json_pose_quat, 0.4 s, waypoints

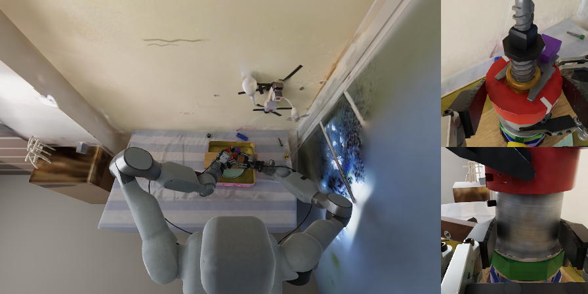R 524 -18 149, 36 93 -1, 93 -36 0, 56. L 521 -21 199, 73 -43 -53, -51 -86 -1, 68. Camera 36 25 1293, 43 1 -90, 0 -100 -1
{"right": {"position": [0.524, -0.018, 0.149], "rotation": [0.398, -0.583, -0.403, -0.582], "gripper": 0.056}, "left": {"position": [0.521, -0.021, 0.199], "rotation": [0.123, 0.842, -0.235, 0.470], "gripper": 0.068}}

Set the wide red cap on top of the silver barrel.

{"right": {"rotation": [0.398, -0.583, -0.404, -0.582], "gripper": 0.042}, "left": {"position": [0.522, -0.020, 0.187], "rotation": [0.123, 0.842, -0.236, 0.470], "gripper": 0.052}}
